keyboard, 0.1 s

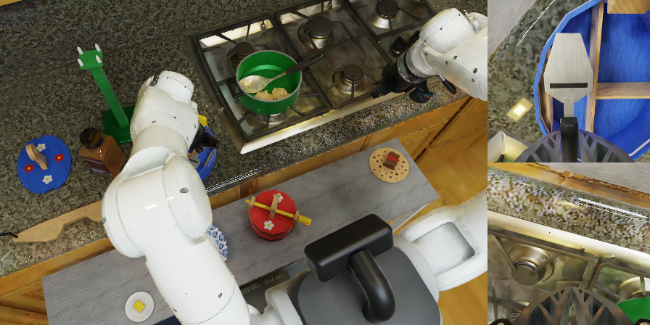R 356 768 615, -9 93 36, -80 15 -59, 0. L -123 882 502, 8 98 20, -93 0 37, 13. Camera 977, 0 89 46, 100 0 0

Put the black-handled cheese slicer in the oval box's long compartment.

L> w1 x13
